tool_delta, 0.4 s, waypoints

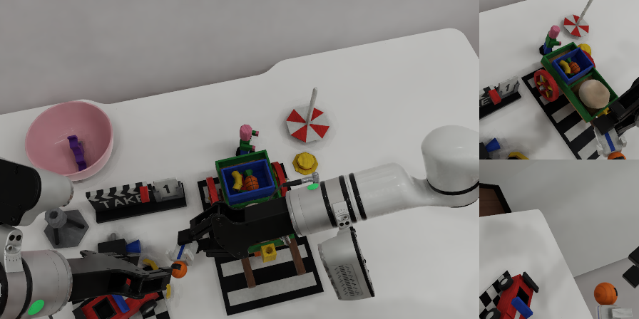R -62 604 198, -93 34 -14, -36 -88 31, 15. L -109 556 149, 45 84 30, 86 -33 -39, 43. Camera 804, 0 89 46, 100 0 0

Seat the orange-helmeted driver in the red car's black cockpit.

R499486503485489531485 L500501501500500500502
